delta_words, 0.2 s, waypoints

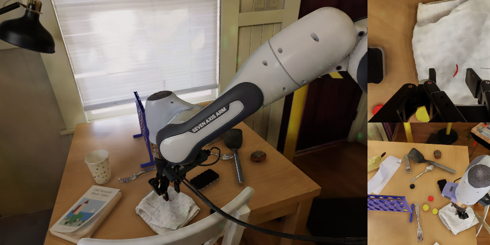R -78 547 541, 0 100 0, -74 0 -67, 45. Camera 595, -3 47 88, 100 7 0

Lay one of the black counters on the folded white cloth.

R right 1 up 2 away 1 tipaway 0 close 1
